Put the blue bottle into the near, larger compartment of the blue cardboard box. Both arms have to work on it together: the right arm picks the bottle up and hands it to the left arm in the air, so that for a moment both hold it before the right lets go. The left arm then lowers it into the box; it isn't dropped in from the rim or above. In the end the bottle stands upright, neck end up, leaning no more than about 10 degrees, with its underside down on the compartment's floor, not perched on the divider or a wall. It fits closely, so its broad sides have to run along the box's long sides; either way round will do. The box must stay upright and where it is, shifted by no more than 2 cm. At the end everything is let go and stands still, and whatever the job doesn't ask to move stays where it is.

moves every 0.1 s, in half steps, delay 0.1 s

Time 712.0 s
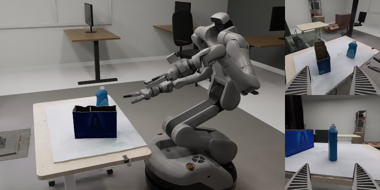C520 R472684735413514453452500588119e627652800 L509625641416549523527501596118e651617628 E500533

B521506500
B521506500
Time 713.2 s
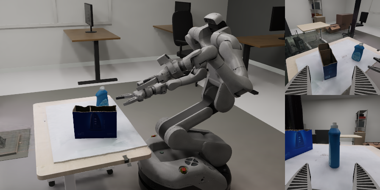C520 R459684727413514453452500588119e614652792 L496625633416549523527501596118e638617619 E500533

B521506500
B521506500
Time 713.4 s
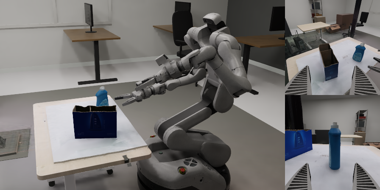C520 R457684726413514453452500588119e612652790 L494625631416549523527501596118e636617618 E500533

B521505500
B521505500
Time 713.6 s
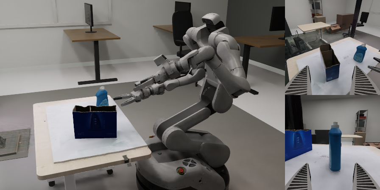C520 R455684724413514453452500588119e610652789 L492625630416549523527501596118e634617617 E500533

B516504500
B512503500
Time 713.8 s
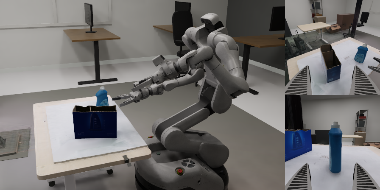C520 R453684723413514453452500588119e608652788 L490625629416549523527501596118e632617615 E500533

B507503500
hold
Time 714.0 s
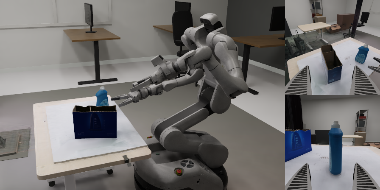C520 R452684722413514453452500588119e606652787 L489625628416549523527501596118e631617614 E500533

hold
hold
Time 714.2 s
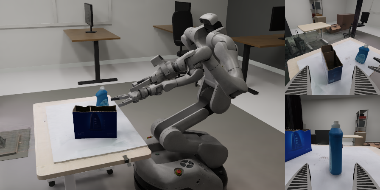C520 R451684722413514453452500588119e606653786 L488625628416549523527501596118e630617614 E500533

hold
R491500501500494500500
R482502502500490500500
R461502506502482501500
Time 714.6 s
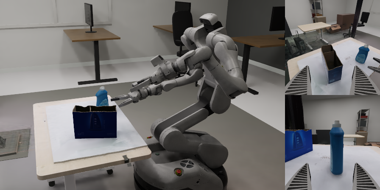C520 R451685721414514450450501586119e604653787 L488625627416549523527501596118e630617614 E500533

R448502505501474503500
R431504490503478503500
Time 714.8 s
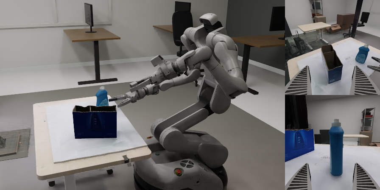C520 R448686722419514444443501582119e598654789 L488625627416549523527501596118e630617614 E500533

R419504472503486503500
R420498458499492502500
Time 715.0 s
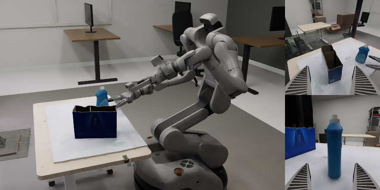C520 R441688720423515438438500578119e589655790 L488625627416549523527501596118e630617614 E500533

R429496451
R447494460
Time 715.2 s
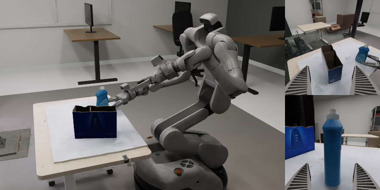C520 R434689716424515437436500577119e581656787 L488625627416549523527501596118e630617614 E500533

R462494472
R480494486501500503460
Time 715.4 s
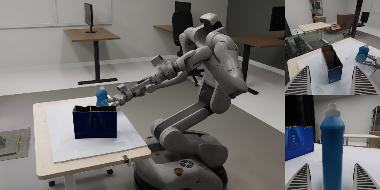C520 R429689712424514436436501577119e576656785 L488625627416549523527501596118e630617614 E500533

R491494494501500503460
R496496499501500503460
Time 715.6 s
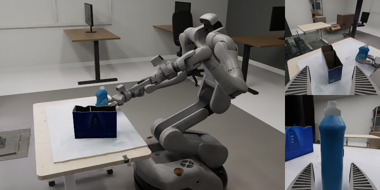C520 R428689711424514436436500577087e574656783 L488625627416549523527501596118e630617614 E500533

R496496499500500500460
R498496499500500500460
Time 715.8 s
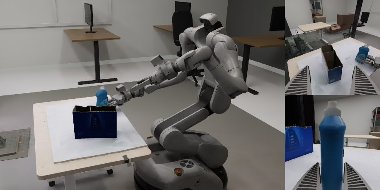C520 R428688711424514436436500577061e574656783 L488625627416549523527501596118e630617614 E500533

R498496499500500500460
R498498499500500500460
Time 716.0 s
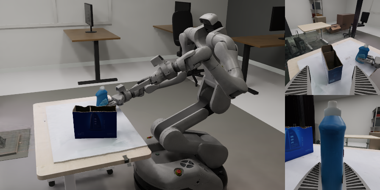C520 R428688711424514436436500577057e574656783 L488625627416549523527501596118e630617614 E500533

R498500499500500500460
hold
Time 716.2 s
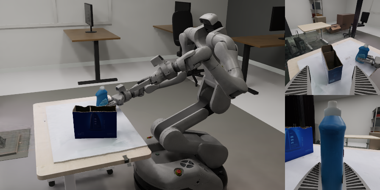C520 R427688711424514436436500577057e574656783 L488625627416549523527501596118e630617614 E500533

hold
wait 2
R500494500 L495500513500498500460
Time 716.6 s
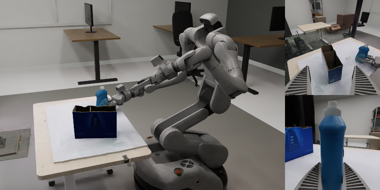C520 R427688711424514436436500577057e574656783 L488625627416549523527501596118e630617614 E500533

R500488500 L488500525499498502460
R499476502 L478500556501498503475
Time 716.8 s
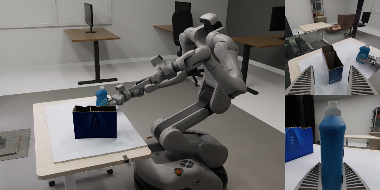C520 R427687711424514436436500577057e574656783 L487625628416549522526501597086e629618614 E500533

R500472504 L467502573502498505500e476514506
R502460505 L459502589502496507500
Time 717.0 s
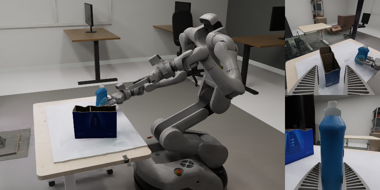C520 R427684710424514436435500576057e574656784 L484625635415548522525501597074e626620615 E500533

R503452503 L448496604501494509500
R510446491500506500490 L446492614502496512500
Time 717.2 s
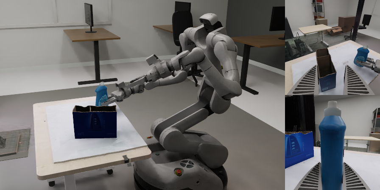C520 R427679710424514436436500576057e575656784 L480626644413546520523501597074e622623617 E500533

R514446480500508500490 L445490614502496512500
R527452459501508498490 L444492620502496512500e425542548
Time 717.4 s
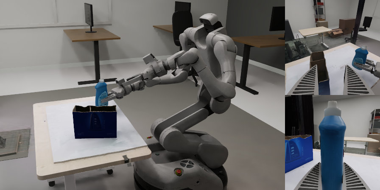C520 R428673709422513438438499578057e577656784 L474626655411543518521501598074e614628621 E500533

R528458455501512498490 L444490620504496512500e430530546
R530464456498512499490 L445486614504494512500
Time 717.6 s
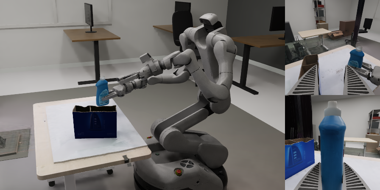C520 R430668705420514441440499580057e580656782 L468627668410540517519502598074e607632626 E500533

R527470459498510499490 L444486609504494512500
R521478468500508500490 L451484597505496510500e442506533
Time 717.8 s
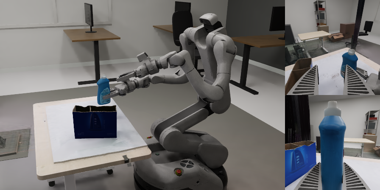C520 R433664700418514444444499583057e583656778 L463627679408537515517502599074e600635631 E500533

R519482473500506500490 L458488578503496508500e451496521
R514490482 L468490548502496507500
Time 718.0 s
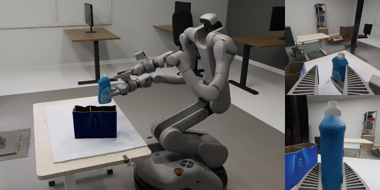C520 R435662697417513447446499584057e585655776 L458627690407534514516501599074e595636635 E500533

R510494487499504497490 L476490534502496505500
R507498494 L488494515
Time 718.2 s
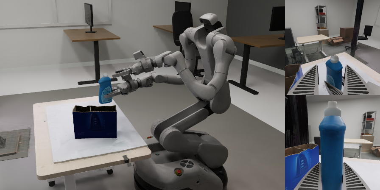C520 R436661695416514448447499585057e586655774 L456626694406532513515501599074e591636637 E500533

R505498498 L496494505
L499496497
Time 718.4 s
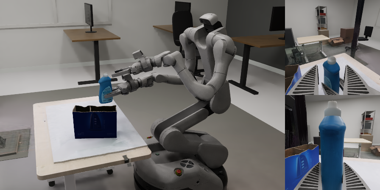C520 R436660695416514448448500585057e587655774 L455626696406532513514501599074e590636638 E500533

R502504501 L499498497
R502504501
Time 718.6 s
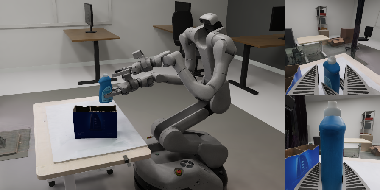C520 R436660695416514448448500585057e587655774 L455626696406531513514501599074e590636638 E500533

R502504501
hold
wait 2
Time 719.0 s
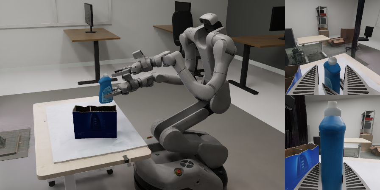C520 R436660695416514448448500585057e587655774 L455626695406531513514501599074e590636638 E500533

hold
L488502502
L479506505
L461510511
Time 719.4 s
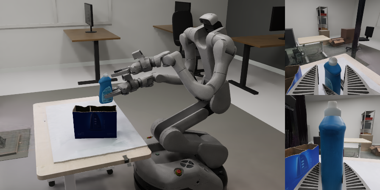C520 R437661695416514448448500585057e587655774 L453626696406531512513501599074e589636639 E500533

L449512510
L442512510499502502500e468476494
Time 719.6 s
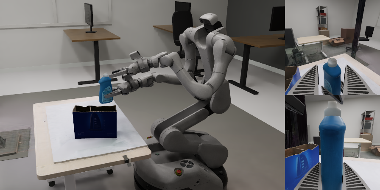C520 R437661695416514448448500585057e587655774 L449628696406531513513501599074e587635639 E500533

L442510510e469476496
L454508501
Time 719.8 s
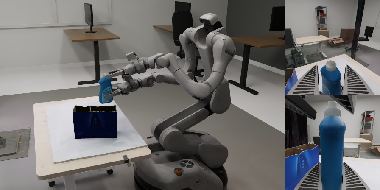C520 R437661695416514448448500585057e587655774 L443629698406531513514501599074e584633639 E500533

L468504505
L485502505500502500460
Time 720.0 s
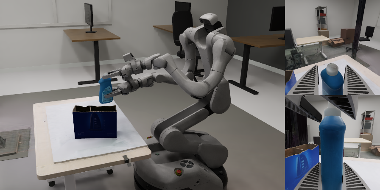C520 R437661695416514448448500585057e587655774 L439630698406531513514501599074e581631639 E500533

L495500502500502500460
L497500501500500500460
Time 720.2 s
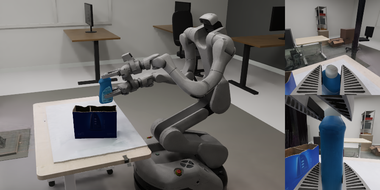C520 R437661695416514448448500585056e587655774 L438630698406530513514501599043e581631639 E500533

L499502502500500500467
L500502500500500500468
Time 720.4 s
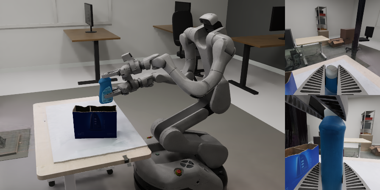C520 R436661695415514448448500585056e587655774 L438630698406530513514501599033e581630639 E500533

L500502500500500500468
L499502502500500500468
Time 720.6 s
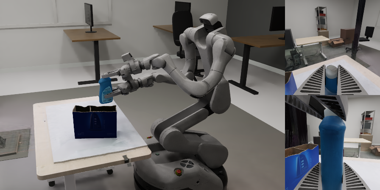C520 R436661695415514449448500585056e587655774 L438630698406530513514501599033e580630639 E500533

hold
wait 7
R500500500500500500540
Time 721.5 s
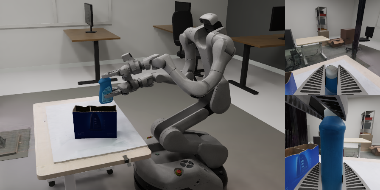C520 R436661695415514449448500585056e587655774 L438630698406530513514501599033e580630639 E500533

R500500500500500500540
R500500500500500500540
